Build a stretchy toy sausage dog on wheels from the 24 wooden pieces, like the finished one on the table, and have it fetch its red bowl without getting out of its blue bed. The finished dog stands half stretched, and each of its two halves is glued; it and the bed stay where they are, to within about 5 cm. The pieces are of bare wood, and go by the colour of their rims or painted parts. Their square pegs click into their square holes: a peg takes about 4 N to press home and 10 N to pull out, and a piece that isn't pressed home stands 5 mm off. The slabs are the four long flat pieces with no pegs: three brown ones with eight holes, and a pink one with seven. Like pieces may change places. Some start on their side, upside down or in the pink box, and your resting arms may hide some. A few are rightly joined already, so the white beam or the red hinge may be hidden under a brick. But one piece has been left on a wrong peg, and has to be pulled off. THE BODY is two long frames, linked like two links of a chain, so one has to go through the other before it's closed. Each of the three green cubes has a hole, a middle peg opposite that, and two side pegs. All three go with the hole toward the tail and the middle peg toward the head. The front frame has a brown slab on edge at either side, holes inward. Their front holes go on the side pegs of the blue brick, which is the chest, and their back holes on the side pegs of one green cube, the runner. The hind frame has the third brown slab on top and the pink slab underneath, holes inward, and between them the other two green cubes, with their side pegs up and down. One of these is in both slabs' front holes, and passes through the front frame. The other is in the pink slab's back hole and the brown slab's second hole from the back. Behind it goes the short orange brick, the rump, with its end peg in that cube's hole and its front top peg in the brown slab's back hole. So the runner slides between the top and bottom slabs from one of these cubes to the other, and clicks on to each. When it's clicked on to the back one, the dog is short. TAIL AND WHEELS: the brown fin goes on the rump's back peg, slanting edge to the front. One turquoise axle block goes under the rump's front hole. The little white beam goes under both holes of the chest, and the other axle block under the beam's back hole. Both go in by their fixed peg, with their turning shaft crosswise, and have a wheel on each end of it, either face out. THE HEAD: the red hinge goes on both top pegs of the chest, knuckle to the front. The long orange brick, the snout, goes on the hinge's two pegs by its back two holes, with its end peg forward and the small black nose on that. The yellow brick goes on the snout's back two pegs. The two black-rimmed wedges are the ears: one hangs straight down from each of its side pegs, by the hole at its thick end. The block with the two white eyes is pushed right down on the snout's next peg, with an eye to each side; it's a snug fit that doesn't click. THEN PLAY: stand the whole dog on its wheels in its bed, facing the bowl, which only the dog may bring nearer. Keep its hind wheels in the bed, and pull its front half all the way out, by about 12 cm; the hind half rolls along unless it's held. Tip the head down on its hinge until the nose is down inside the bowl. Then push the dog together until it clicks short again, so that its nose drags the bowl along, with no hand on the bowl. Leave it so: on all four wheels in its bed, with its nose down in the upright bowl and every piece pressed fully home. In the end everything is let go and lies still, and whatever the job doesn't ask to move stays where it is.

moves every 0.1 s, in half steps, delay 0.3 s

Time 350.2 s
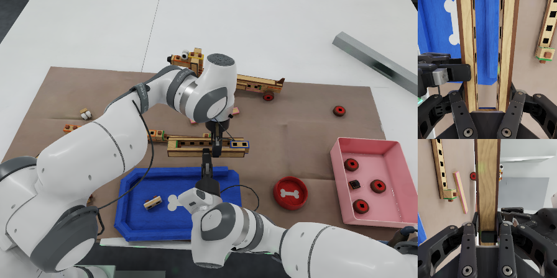C558 R500697356497519598501402519031e581609247 L506702361500599483498517598064e427620283

R500498500
R500502500
R500502500500500500517
R500502500500500500517
R500502500500500500517
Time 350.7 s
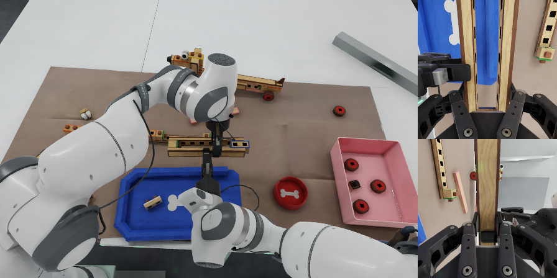C558 R500697356497519598501402519031e581609247 L507703361500598483498517598064e428620284

R500502500500500500513
R500504498 L500494500
R498506498 L500490500
R500506498 L500490500
R500506498 L500490500
